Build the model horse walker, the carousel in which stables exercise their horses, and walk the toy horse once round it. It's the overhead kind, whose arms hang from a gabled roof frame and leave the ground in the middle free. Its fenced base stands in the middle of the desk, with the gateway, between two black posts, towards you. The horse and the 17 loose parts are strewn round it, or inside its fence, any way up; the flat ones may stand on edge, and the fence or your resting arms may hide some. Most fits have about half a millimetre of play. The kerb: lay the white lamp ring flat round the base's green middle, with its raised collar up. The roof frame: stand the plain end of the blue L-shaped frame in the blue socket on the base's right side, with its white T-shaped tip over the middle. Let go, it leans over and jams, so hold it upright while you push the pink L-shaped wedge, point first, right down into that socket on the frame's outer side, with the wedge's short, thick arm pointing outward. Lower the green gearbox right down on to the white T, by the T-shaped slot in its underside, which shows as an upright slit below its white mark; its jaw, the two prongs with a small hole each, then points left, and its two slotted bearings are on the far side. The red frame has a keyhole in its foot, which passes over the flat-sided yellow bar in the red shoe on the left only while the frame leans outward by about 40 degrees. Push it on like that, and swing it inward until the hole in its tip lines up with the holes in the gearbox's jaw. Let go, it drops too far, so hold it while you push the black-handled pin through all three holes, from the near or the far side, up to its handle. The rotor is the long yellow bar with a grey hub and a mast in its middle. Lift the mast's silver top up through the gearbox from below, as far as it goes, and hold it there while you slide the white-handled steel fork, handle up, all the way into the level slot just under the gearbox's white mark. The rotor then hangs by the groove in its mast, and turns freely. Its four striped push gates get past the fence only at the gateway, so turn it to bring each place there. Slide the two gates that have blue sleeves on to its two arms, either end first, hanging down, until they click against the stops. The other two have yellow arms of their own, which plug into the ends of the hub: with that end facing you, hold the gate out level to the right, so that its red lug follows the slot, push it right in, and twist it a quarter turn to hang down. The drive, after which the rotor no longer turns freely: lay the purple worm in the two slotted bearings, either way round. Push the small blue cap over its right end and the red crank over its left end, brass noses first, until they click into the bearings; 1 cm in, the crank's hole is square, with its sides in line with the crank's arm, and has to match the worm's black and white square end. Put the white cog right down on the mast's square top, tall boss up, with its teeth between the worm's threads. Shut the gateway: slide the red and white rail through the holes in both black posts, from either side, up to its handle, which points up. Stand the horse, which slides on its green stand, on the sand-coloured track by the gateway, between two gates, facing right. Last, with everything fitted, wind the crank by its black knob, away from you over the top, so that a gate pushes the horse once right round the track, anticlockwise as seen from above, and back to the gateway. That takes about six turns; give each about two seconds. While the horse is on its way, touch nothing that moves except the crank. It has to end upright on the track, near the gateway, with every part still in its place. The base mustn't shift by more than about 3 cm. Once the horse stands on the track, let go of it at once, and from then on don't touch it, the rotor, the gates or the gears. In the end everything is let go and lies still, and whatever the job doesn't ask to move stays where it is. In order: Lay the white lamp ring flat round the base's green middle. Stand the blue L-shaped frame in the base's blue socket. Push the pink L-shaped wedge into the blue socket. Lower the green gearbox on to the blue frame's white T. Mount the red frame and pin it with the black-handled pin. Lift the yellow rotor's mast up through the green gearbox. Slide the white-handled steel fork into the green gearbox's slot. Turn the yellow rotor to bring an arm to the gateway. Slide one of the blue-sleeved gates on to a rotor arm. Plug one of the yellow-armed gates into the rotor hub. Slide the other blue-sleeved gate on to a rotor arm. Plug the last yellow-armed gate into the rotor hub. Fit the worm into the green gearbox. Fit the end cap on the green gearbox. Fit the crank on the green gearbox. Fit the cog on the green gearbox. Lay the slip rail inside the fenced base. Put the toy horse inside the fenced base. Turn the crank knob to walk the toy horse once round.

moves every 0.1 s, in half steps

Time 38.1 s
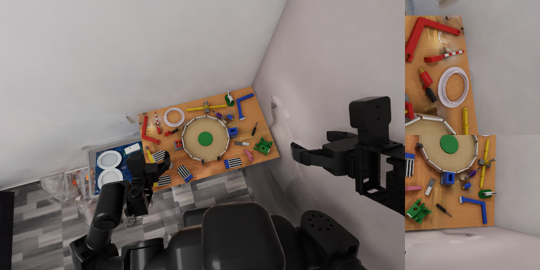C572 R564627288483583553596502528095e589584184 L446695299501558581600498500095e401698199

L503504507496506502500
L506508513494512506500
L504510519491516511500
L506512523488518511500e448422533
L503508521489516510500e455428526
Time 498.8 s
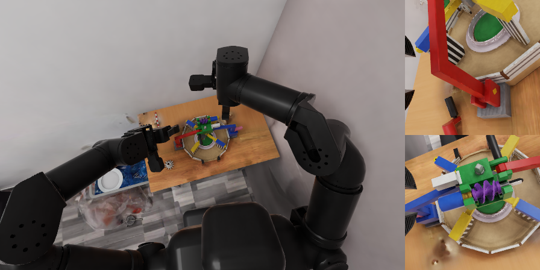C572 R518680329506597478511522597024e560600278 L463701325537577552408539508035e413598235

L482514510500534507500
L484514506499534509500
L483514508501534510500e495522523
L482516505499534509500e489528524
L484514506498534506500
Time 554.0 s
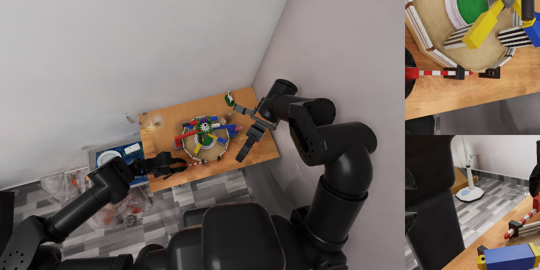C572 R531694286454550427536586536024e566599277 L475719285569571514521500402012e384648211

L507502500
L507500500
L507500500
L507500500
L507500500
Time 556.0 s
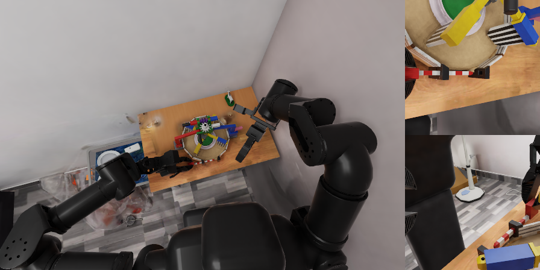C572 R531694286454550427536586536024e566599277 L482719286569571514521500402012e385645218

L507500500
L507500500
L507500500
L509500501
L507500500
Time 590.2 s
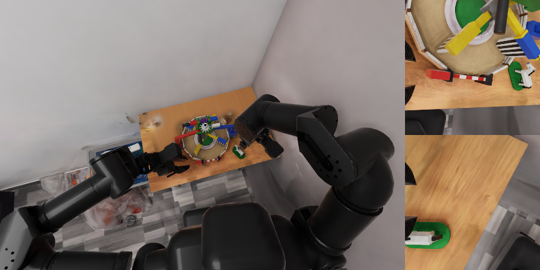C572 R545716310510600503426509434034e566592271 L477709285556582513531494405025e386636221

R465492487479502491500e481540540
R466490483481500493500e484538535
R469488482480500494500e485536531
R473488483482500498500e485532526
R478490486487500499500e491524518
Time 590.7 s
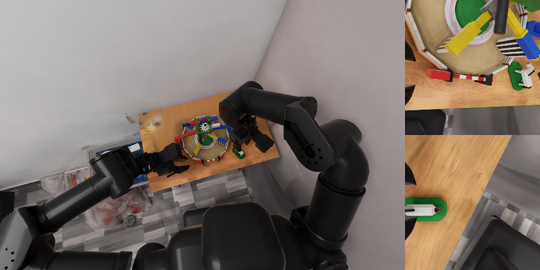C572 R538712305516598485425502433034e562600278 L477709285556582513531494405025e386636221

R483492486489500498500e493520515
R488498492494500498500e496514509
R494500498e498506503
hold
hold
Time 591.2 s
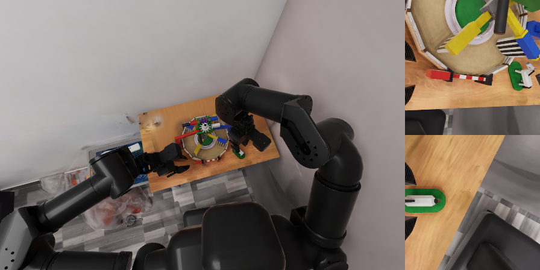C572 R537711304517597481425500433034e562603280 L477709285556582513531494405025e386636221

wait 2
R503530495e506510509
R514580483e513526520
R520590473e514530523
R517548478e507516512
R506512494
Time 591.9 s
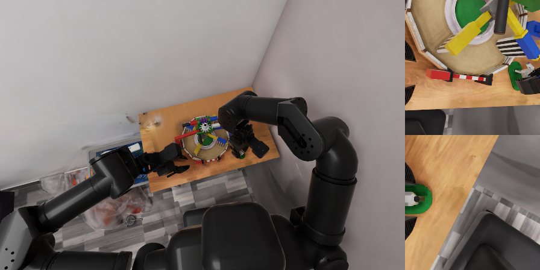C572 R539724300517597481426500433034e563608284 L477709285556582513531494405025e386636221

hold
hold
hold
R502500501499500502466
R500500500499500502467
R498500499500500500476
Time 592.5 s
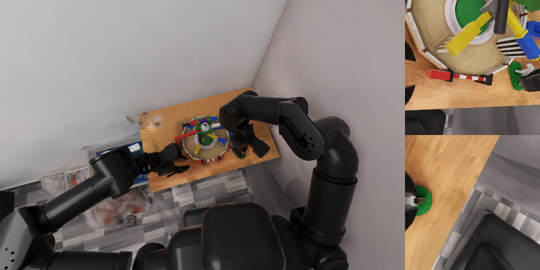C572 R539725301516597481426499433015e564608284 L477709285556582513531494405025e386636221

R498500499500500500486
R498500499500500500486
R498500499500500500486
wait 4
R499482502e504488493
R499448502e507472481
R498436503e508464477
R497464505e507478485
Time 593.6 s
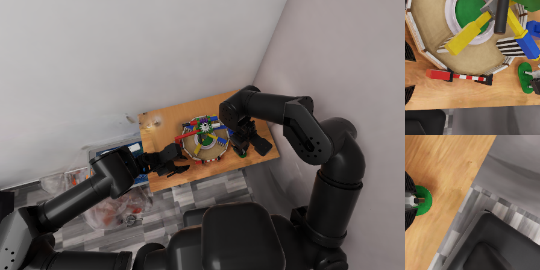C572 R539717300516597481426499433015e564604281 L477709285556582513531494405025e386636221

R499490502
hold
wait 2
R497498498502502501490e504496498
R490496489500504504490e503492495
R481494478497508508490e501488491
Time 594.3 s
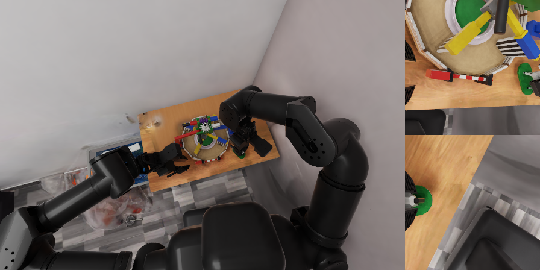C572 R537716299513597480424497435015e565602280 L477709285556582513531494405025e386636221

R470492469496514509490e500484488
R463490462495518511490e500482486
R458488458494522513490e500478481
R454486456494526513490e500474478
R449482457494530513490e500472474
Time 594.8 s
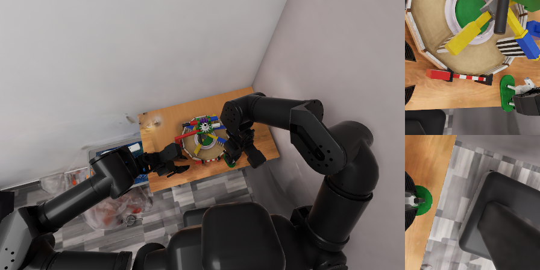C572 R524712288496596473413483453015e565597275 L477709285556582513531494405025e386636221

R449480460494534513490e502470471
R450478467496540514490e505468467
R452478474497544512490e504466464
R460478481496546509490e503468462
R468480491497548508490e503470462
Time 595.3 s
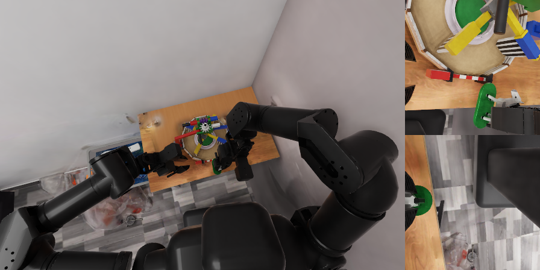C572 R511707281475593474405471487015e566589268 L477709285556582513531494405025e386636221

R476482501498550506490e504470460
R484486506498550503490e504472460
R495488511497550501490e503476462
R505492515498550499490e505476463
R512494518499546497490e505478463
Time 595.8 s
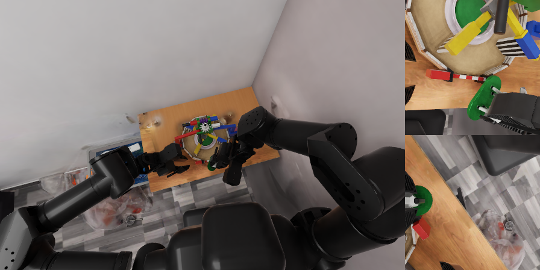C572 R506703284462592489413468537015e567582257 L477709285556582513531494405025e386636221

R519496515499542497490e504482464
R522498514499540497490e503484469
R523500512499534497490e503488473
R522500510499526497490e501490479
R519500507499520497490e501494484
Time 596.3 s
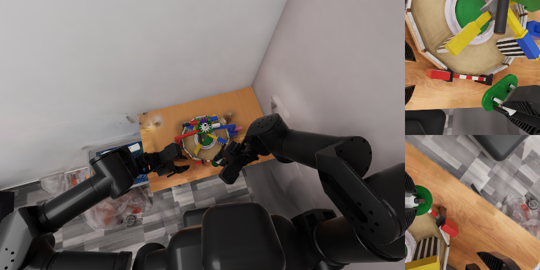C572 R511702287461592500428470562015e568579251 L477709285556582513531494405025e386636221

R512500503498512499490e501496491
R506500502e499498497
hold
hold
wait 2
R497502508501504498490e496502502
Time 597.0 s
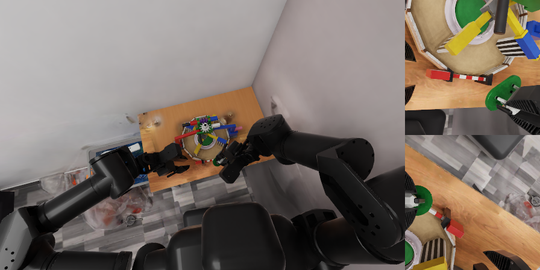C572 R512702288462592501430470565015e568578250 L477709285556582513531494405025e386636221

R490506530500512496490e494506513
R482510550498522492490e492512528
R475514560494532491490e489520538
R469516551489538491490e488524545
R467518536480540490490e487526546
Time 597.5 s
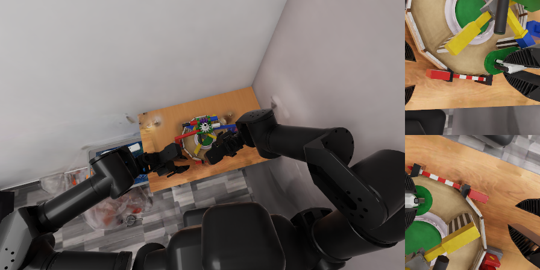C572 R508705301471596504450481584015e566582257 L477709285556582513531494405025e386636221

R466516512475538491490e488528545
R469514497474534493490e489526538
R472510484476526496490e492522531
R480506487484516499490e495514518
R491504492493504500490e499506509
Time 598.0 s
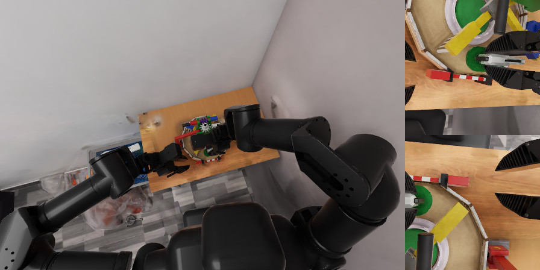C572 R502708300475597493471500596015e564587265 L477709285556582513531494405025e386636221

hold
hold
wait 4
R500510500e497504505
R500530500e492514516
R502536501e490516520
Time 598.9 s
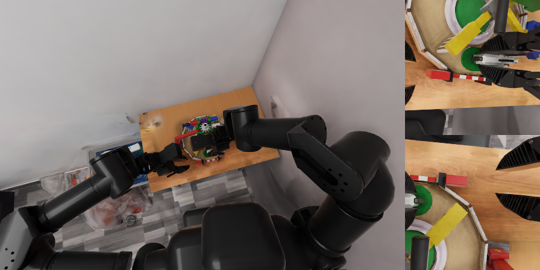C572 R502711299475596492471500596015e563589267 L477709285556582513531494405025e386636221

R503522499e493510510
R502506501
hold
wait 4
R500504500
R500508500
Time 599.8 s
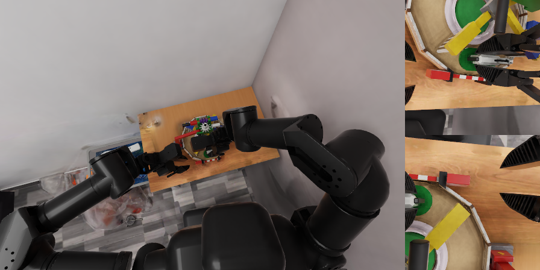C572 R502713299475597492471500596015e562590268 L477709285556582513531494405025e386636221

R500510500e527518525
R500510500e535522530
R495508497
R497510498
R498510499e527522525
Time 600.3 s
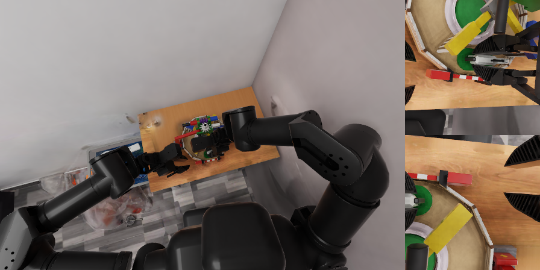C572 R502716300476597492471500596015e567594273 L477709285556582513531494405025e386636221

R498510499e535528530
R493508496
R497508498
R500508500e523522520
R500508500e528528523
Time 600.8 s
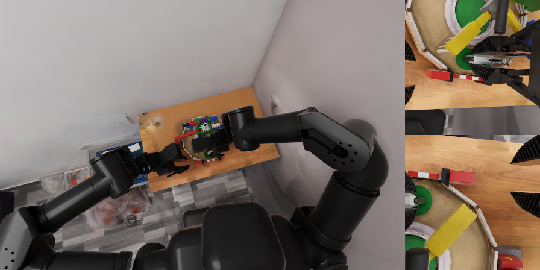C572 R502718300476597492471500596015e572599278 L477709285556582513531494405025e386636221

R495508497
R497510498
R498510499
R498506499499500502520e516516513
R500500500500500500520
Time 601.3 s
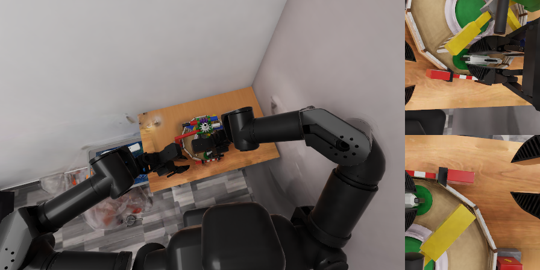C572 R502720299475597492471500596022e574602281 L477709285556582513531494405025e386636221

R500500500500500500517
R497498501500500500507
hold
hold
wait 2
R504492498501498498500e498488492
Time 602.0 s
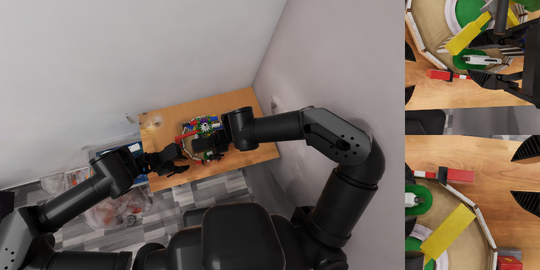C572 R502720300475597492471500596034e575603281 L477709285556582513531494405025e386636221

R512470496502496497500e487460468
R524442496504494493500e476428437
R538424503508496488500e470412409
R543418507508498488500e468416398
R541426510508500491500e474434404
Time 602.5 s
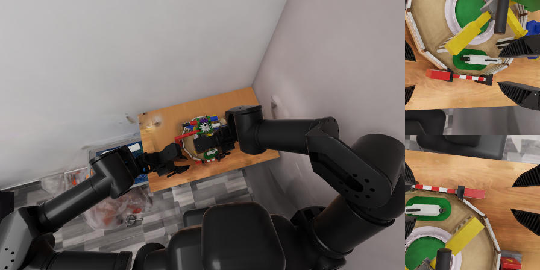C572 R509704298483598494467500594034e569586264 L477709285556582513531494405025e386636221

R530452510509502494500e486460434
R516480505e495484471
R504496500
hold
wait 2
R520494499503502495500e502490482
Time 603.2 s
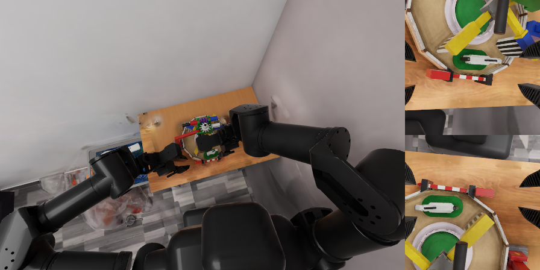C572 R512700299485599497468498595034e567581255 L477709285556582513531494405025e386636221

R559482497510506488500e500476448
R568478498513508487500e500472438
R538488501507506493500e501486465
R510498499
hold
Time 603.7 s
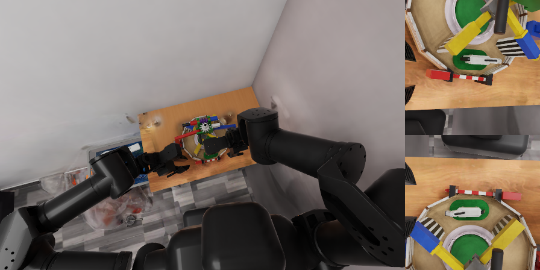C572 R521697299492600504472494596034e567578247 L477709285556582513531494405025e386636221

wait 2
L499490513499502502500
L494482527500502504500
L493468548501504506500
L492462557500504507500
L491452573502504511507
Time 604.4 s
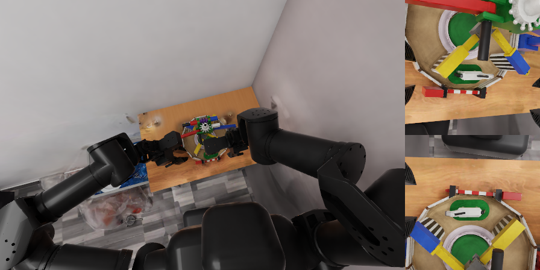C572 R521697299492600504472494596034e567578247 L476703294553584511528495404025e391629228

L490448579502506511507
L489446583502506511506
L487446582502504511500
L490446582502504511500
L491446580501504510500
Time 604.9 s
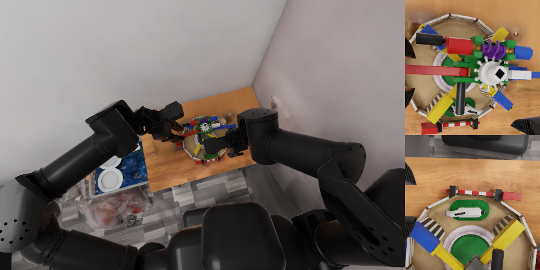C572 R521697299492600504472494596034e567578247 L473690314545589508523497403032e401618241

L493456567502504508500
L493464555503502507500
L496482528
L500494512
hold
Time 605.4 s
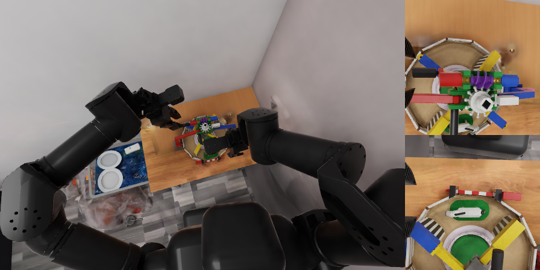C572 R521697299492600504472494596034e567578247 L472684323542590509522499402032e407615246

hold
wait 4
L512524503e504508512
L534570510e513524532
L540582504498502499500e516528539
L522548495e509516520
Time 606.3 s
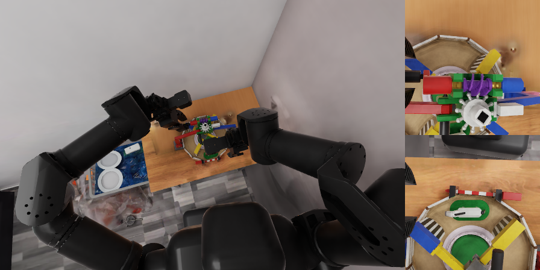C572 R521697299492600504472494596034e567578247 L477695324542590509521499402032e409618251

L507512497
hold
hold
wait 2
L500500500500500500468
L500500500500500500468
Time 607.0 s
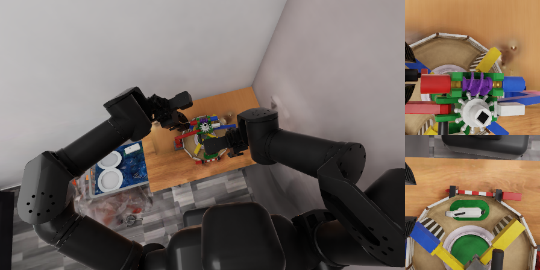C572 R521697299492600504472494596034e567578247 L477696324542590508521499402018e409618251

L500500500500500500478
L500500500500500500488
L500500500500500500488
L500500500500500500487
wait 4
L503502488
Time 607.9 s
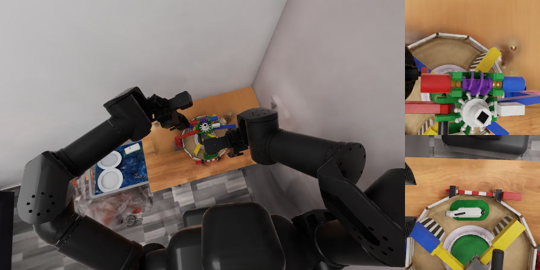C572 R521697299492600504472494596034e567578247 L477696324542590508521499402014e409618251

L505504477
L504504479
L503496481
L505490474
L503490481
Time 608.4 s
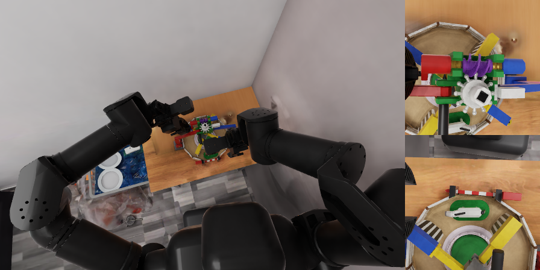C572 R521697299492600504472494596034e567578247 L479695319542590508521499402013e407617249

L503482485
L504474483
L501466491
L500464500
L498466511
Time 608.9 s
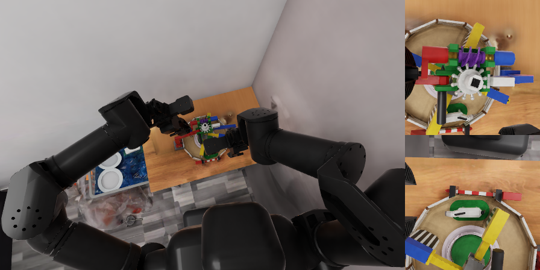C572 R521697299492600503472494596034e567578247 L479689317542590508521499402013e407615247

L497470519
L494478527
L493484529
L496492521
L496502521
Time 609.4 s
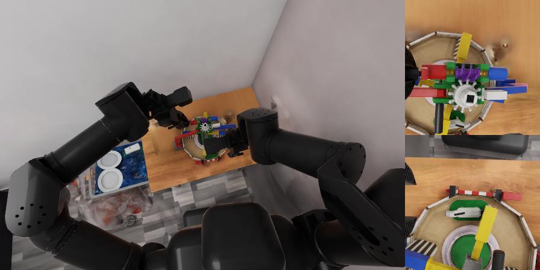C572 R521697299492600503472494596034e567578247 L478685322542590508521499402013e409613248

L494506527
L494506520
L496512517
L496520517
L497518512
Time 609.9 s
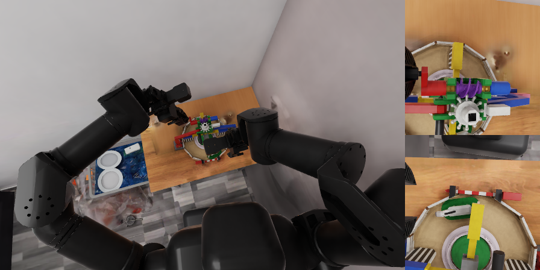C572 R521697299492600503472494596034e567578247 L477688327542590508521499402013e411615251

L498520506
L500526504
L499522502
L502522494
L503524488
